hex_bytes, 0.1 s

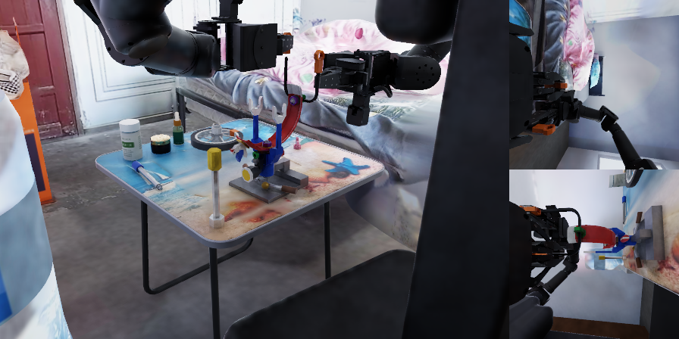R 146 224 990, -75 -2 -66, 66 0 -75, 5. L 69 147 1055, 76 2 65, 65 0 -76, 12. Camera 461, 0 40 92, 100 0 0

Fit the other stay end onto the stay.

800800800800800800FFF7E98047FD8008117F8FFF
